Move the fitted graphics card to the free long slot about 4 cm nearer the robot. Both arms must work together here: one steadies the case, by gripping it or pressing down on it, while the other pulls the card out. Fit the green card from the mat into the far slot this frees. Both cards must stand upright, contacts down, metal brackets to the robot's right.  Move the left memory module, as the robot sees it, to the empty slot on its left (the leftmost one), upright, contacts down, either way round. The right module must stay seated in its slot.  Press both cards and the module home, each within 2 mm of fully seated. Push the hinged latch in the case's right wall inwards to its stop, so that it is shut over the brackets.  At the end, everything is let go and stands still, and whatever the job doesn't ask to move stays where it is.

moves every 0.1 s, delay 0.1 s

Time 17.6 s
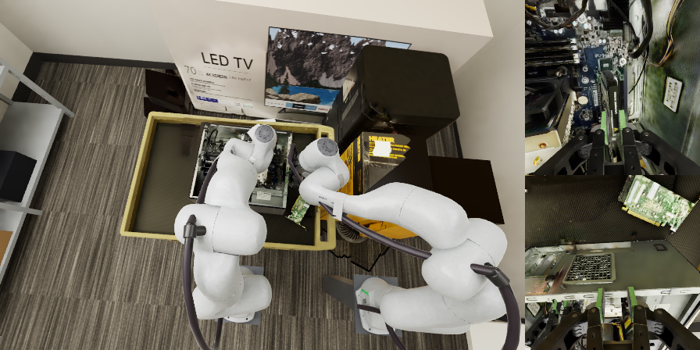C572 R531760333475597501490498400034e621648253 L507781371501598520511480597017e478650267

R504525495 L500510498
R504525495 L500512498
R504525495 L499515497498499499490
R504525495 L499518496
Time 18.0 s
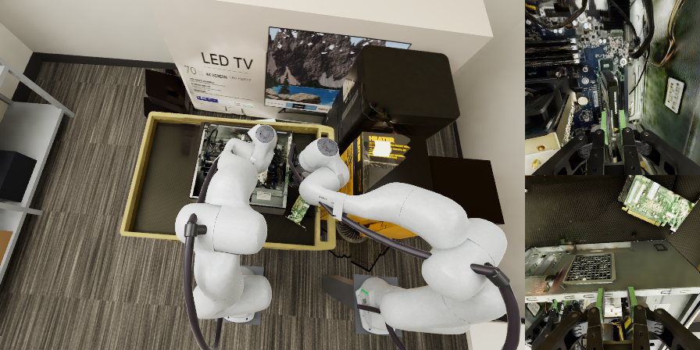C572 R531760333475597501490498400034e621648253 L507781371501598520511480597017e479651267

R504525495 L499521496
R504525495 L499521496
R504525495 L499523495497500499490
R504525495 L499524495497500499490
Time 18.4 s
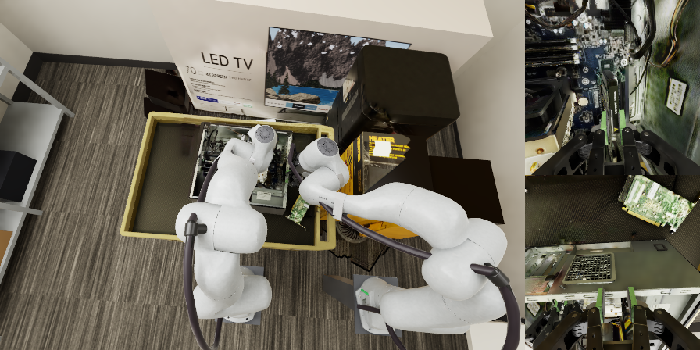C572 R531760333475597501490498400034e621648253 L507782371501598520511480597017e479651268

R504525495 L500500500500500500490
R504525495
R504525495 L500499499
R504525495
R504525495 L500498498
R504525495 L500498498
R502515497 L500498498498500500490
R501506499 L500498498496500500490
R505498497500500500500 L500498497494500500514
R509491496 L500497497492500500506
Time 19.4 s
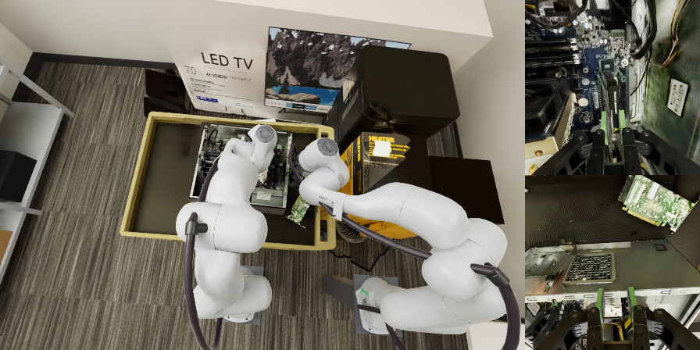C572 R531760333475597501490498400034e621648253 L507783371501598520511481597017e479651268

R515486488500501499500 L500490497493500499510
R521482481499503498500 L501484497494500498500
R525483467499506497500 L503480496495501497500
R528488455500509495500 L504477493496501497500
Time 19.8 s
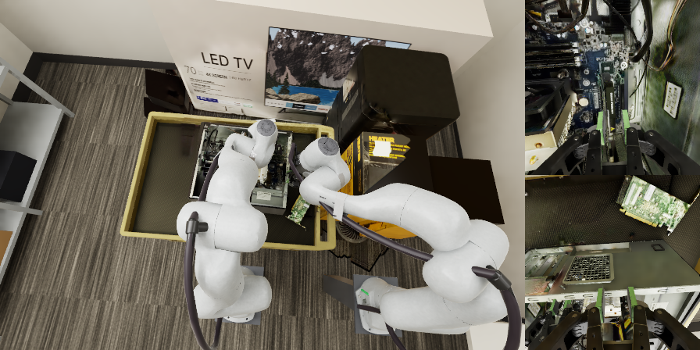C572 R532758332476597499489497401034e621647250 L506780373498599515510486598026e479652268

R529493449500511493500 L503475491497501497500
R529498444500513492500 L502480489497501497500
R529499443500514492500 L501486488497501498500
R528500445500514492500 L501492488497502498500
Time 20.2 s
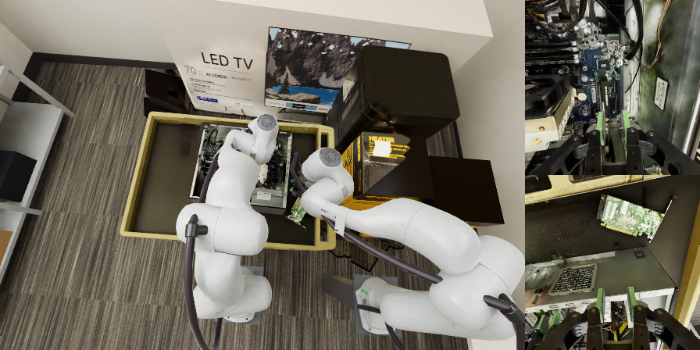C572 R536756322480598499481496402034e620642241 L506776374499599514509486599027e479651267

R528501446500514492500 L501496488497502497500
R528501446500515492500 L502497489497502497500
R527501447501514492500 L502497489497501497500
R527504448501514492500 L501497490498501498500
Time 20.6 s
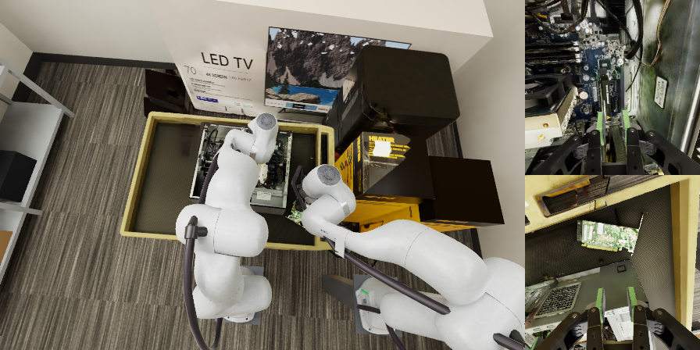C572 R541758306489599499468495405034e618638227 L506774373500599513510487599027e479650266

R527508449501514492500 L500497492
R525508459501512494500 L499498493
R524516464501511495500 L499499494
R523523467501510495500 L499500495
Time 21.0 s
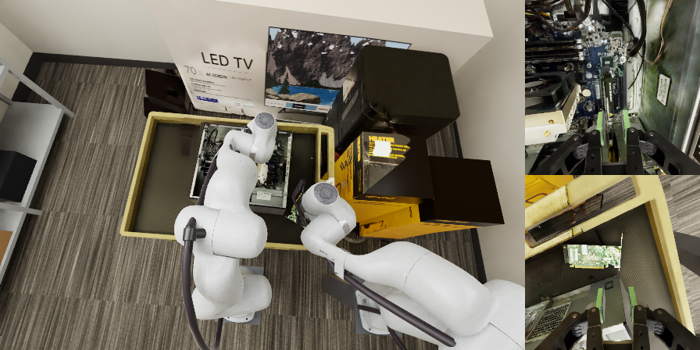C572 R545760293496600499458497410034e617636216 L507773371501599511511489599027e479649265

R520535473501509496500 L500501498
R517543479502507498500
R514535488502505499500e495501504
R512539494502503500500 L501501502
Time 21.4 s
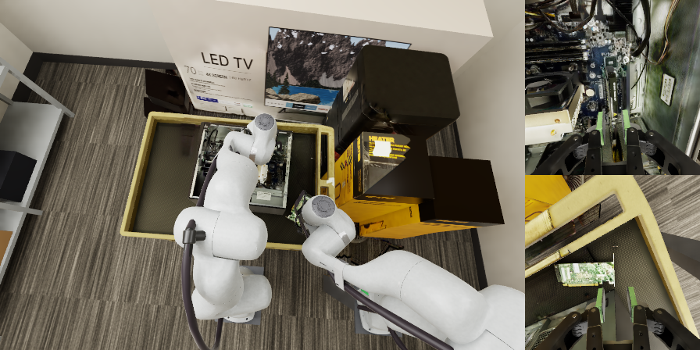C572 R548768284500600499451499413034e616636214 L506773370501599511511489599027e479649264

R511538500500502502500 L501501502
R509530503 L501501502
R507522501499502503500 L501501502
R505513501499503502500 L501501502
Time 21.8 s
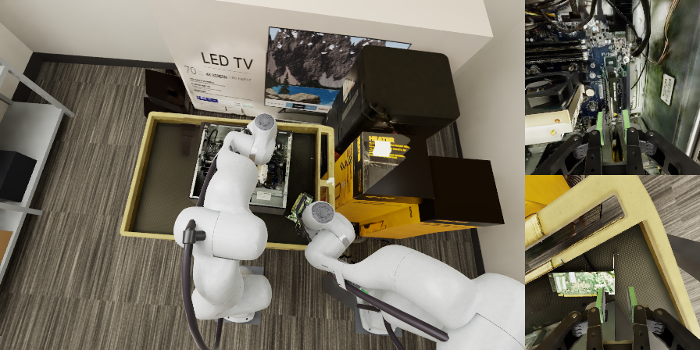C572 R550776284500600500451499413034e616637220 L506773370501599511511489599027e479649264

R506508500 L501501502
R506505501 L500501502
R507504501
R507504501
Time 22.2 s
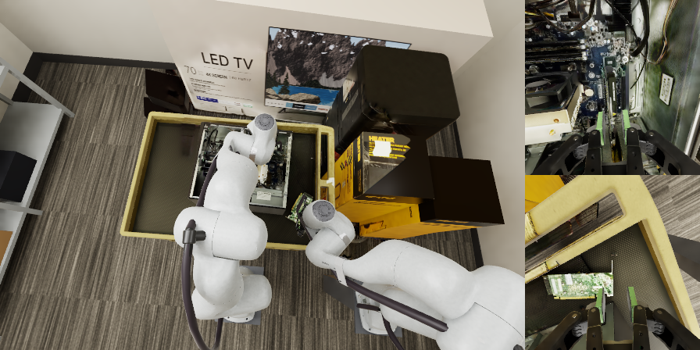C572 R549778284498600498451498413034e616637223 L506773370501599511511488599027e479649264

R507504500
R505503500
R503501500
hold
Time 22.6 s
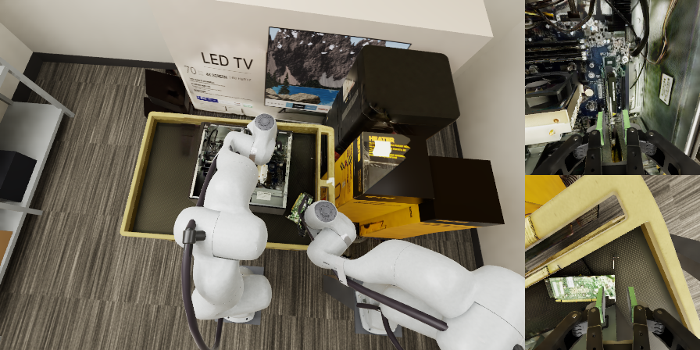C572 R551779284498600499451498413034e616637223 L506773370501599512511488599027e479649264

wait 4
R501498501
R501498501
R501498501
R501498501
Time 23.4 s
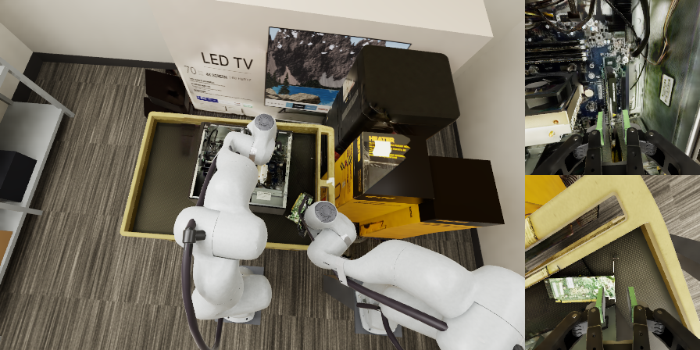C572 R551779283498600499451498413034e616637223 L506774370501599511511488599027e479649265

hold
hold
hold
hold
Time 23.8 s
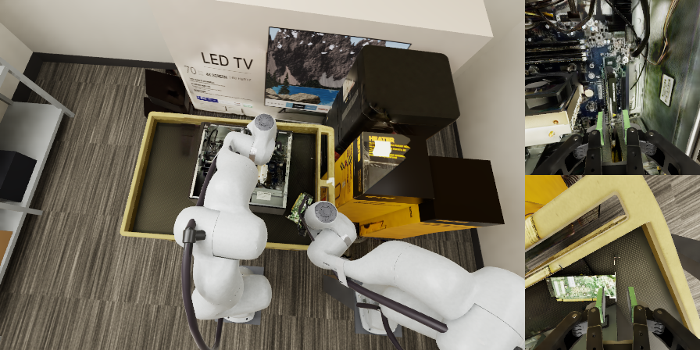C572 R551779284498600500451499413034e616637222 L506774370501599511511488599027e479649265

hold
hold
hold
hold
hold
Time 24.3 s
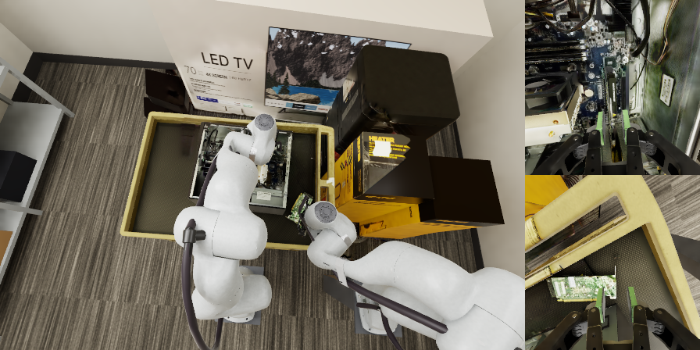C572 R551779284498600500450499413034e616637222 L506774370501599511511488599027e479649265

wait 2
R499508500
R500514500499500502500
R500515500
R496515498500500500500
R493521495
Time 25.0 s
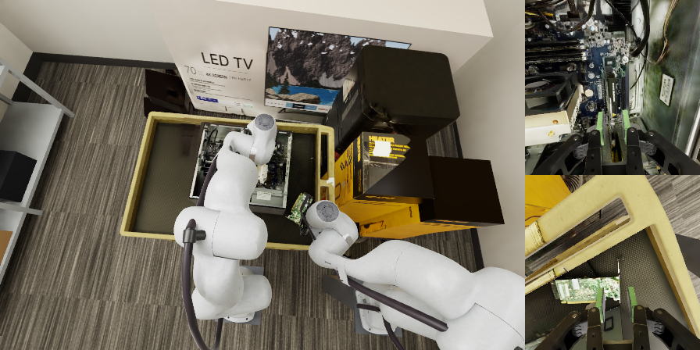C572 R553779285498600500449499414034e617637223 L506774370501599512511488599027e479649265

R492528495
R494536495500500498500e470511518
R496542496e464513520
R498548497500501497500e458516520
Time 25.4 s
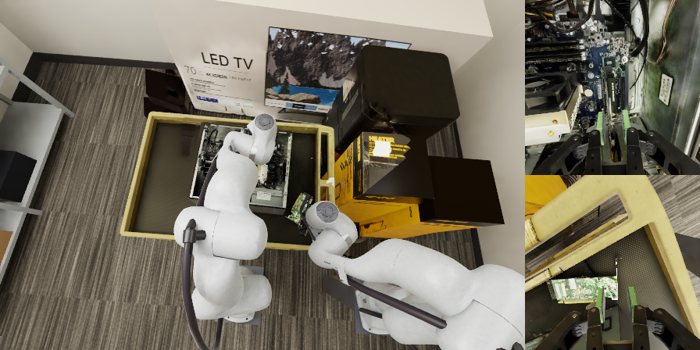C572 R552780285497600500449498414034e616637224 L506773371501599512511488599027e479649265

R500551499500502496500e454518520
R501544501500501496500e458516515
R503540503501500496500
R502534506501499497500
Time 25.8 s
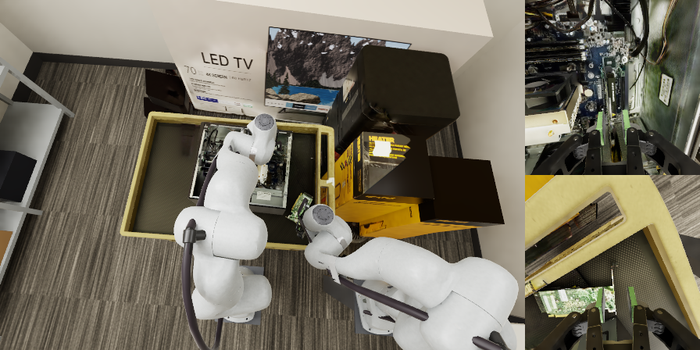C572 R551789282498600499447498415034e609640227 L506773371501599512511488599027e479649265

R502529507501498498500
R502527507501498498500
R502525506501496498500e469513503
R502524505501495498500e468513501
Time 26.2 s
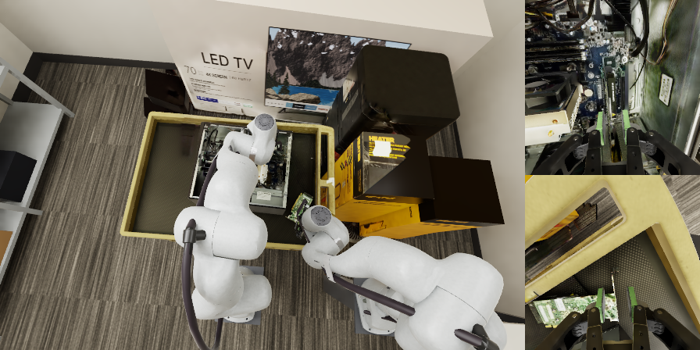C572 R551794283498600499443498418034e605642229 L506773371501599512511488599027e479649265

R502524505501492497500
R502525506502488497500
R504523508502486497500
R505521509502485497500
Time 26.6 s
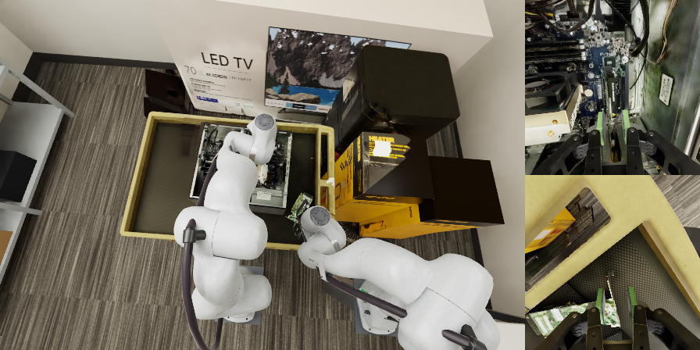C572 R550797282498600498437497423034e601643228 L506774371501599512511488599027e479649265

R505518508502484497500e477511501
R504515508502483498500e479510500
R504514508502482498500
R505514508503481497500
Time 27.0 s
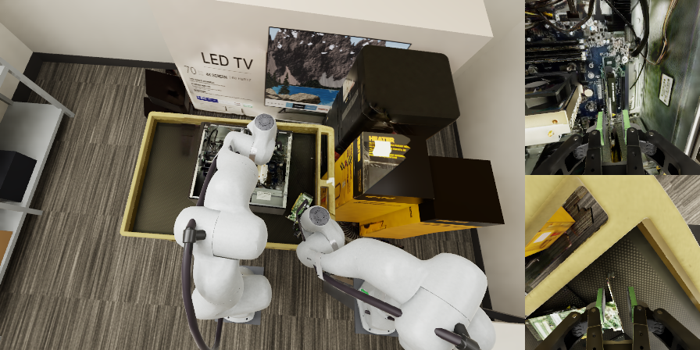C572 R550798282498600498435497424034e599644229 L506774371501599512510488599027e479649265

R506513508502482497500
R505510506502483498500
R502506503501485499500
R500502501500486500500
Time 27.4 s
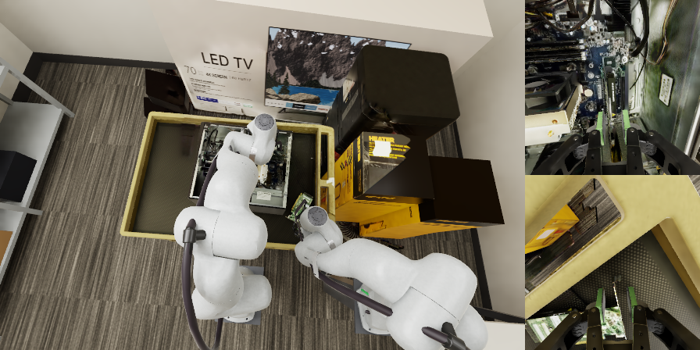C572 R551802284501600500439500421034e595646229 L506774371501599512510488599027e479649265

R500498499500488500500
R500496499500490501500
R500497498500493500500
R500497498499495500500
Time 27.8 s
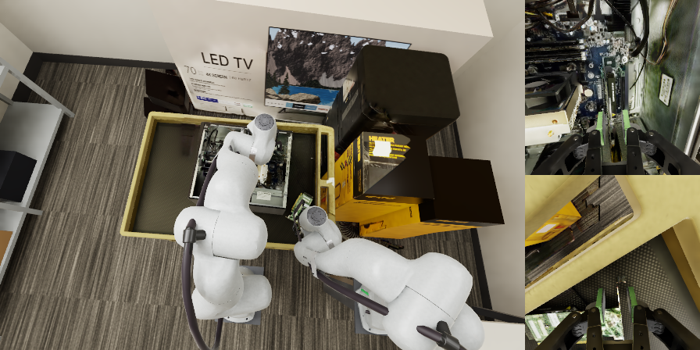C572 R551802284501600500445501417034e593647229 L506774371501599512510488599027e479649265

R500497498499497500500
R501497498
R501497498
R501497498
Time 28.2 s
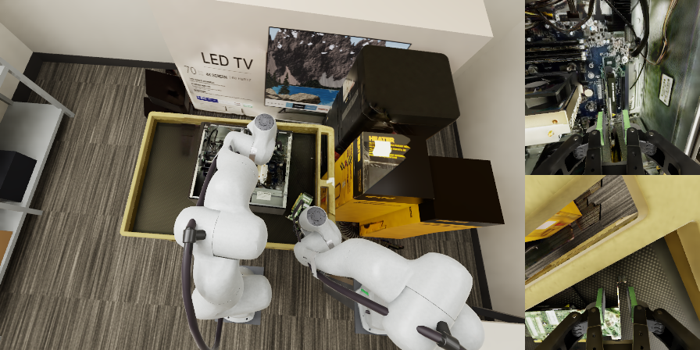C572 R551802284501600500448501415034e593647229 L506774371501599512510488599027e479649265

R501497498
R501497498
R500497499
R500498499
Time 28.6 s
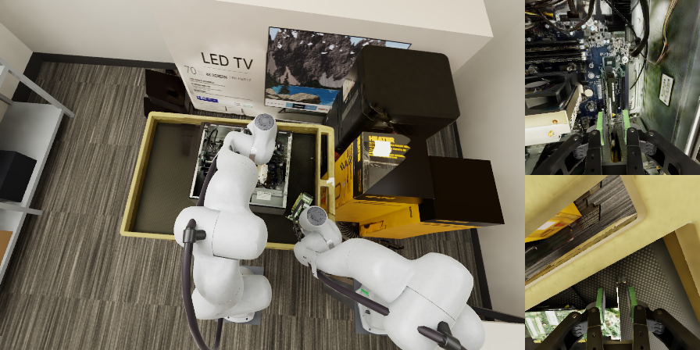C572 R551802284501600500448500415034e594647229 L506774371501599511510488599027e479649265

hold
hold
hold
R502501500
R502501500501500500465
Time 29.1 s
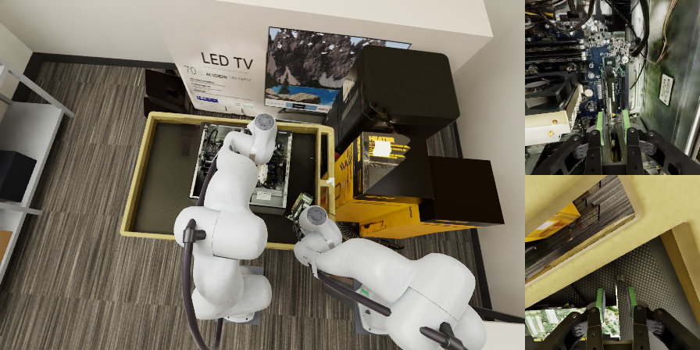C572 R551801284501600499448500415034e594646228 L506774371501599511510488599027e479649265

R502501500501500500465
R502501500501500500467
R502501500501500500482
hold
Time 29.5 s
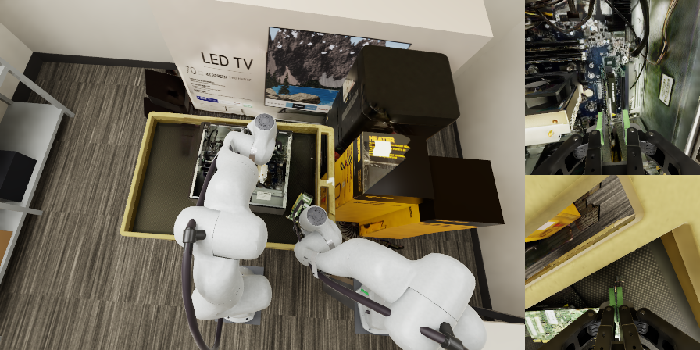C572 R551801284501600499448500415003e594646228 L506774371501599511510488599027e479649265

hold
hold
hold
hold
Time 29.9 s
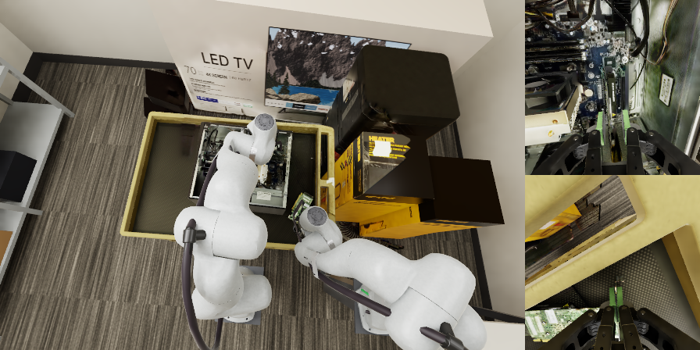C572 R551801284501600500448500414003e594646228 L506774371501599511510488599027e479649265

hold
hold
hold
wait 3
R501492501500499500497
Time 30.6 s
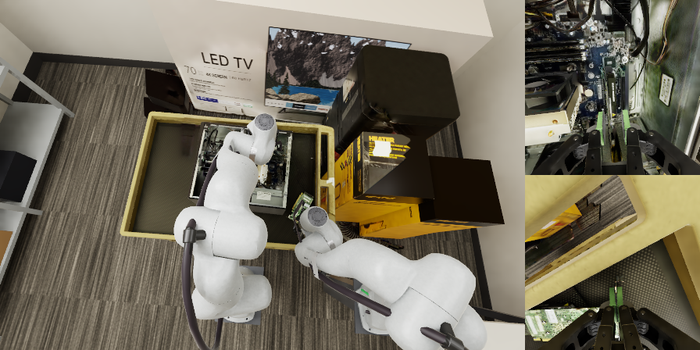C572 R551801284501600500448501415003e595646228 L506774371501599512511488599027e479649265

R502484501500497500497
R505470506500494500497
R506457508500492501497
R507442512499489502497 L500490500
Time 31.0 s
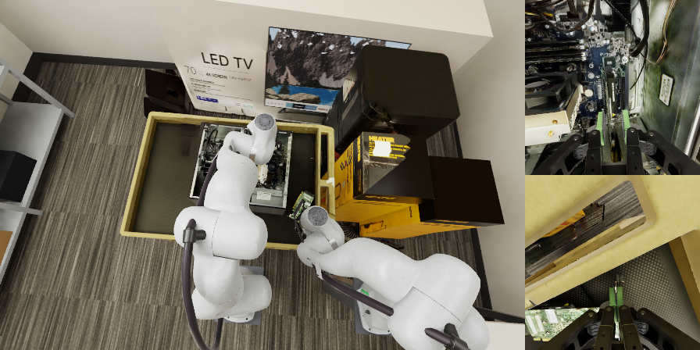C572 R553799286503600502452503413003e598645228 L506774371501599512511488599027e479649265

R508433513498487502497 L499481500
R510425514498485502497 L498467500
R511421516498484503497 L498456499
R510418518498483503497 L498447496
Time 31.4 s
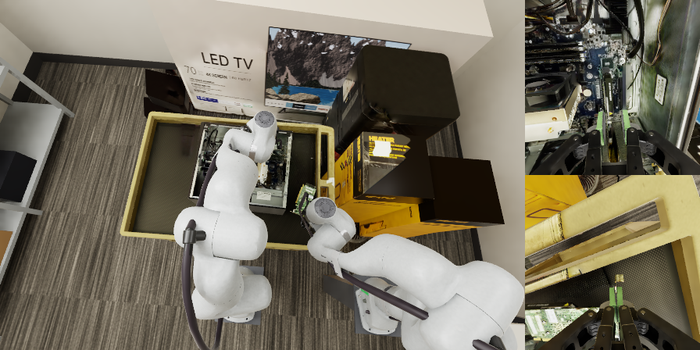C572 R557785291503600502461503408003e610639226 L506771372500599511510489599027e479649264

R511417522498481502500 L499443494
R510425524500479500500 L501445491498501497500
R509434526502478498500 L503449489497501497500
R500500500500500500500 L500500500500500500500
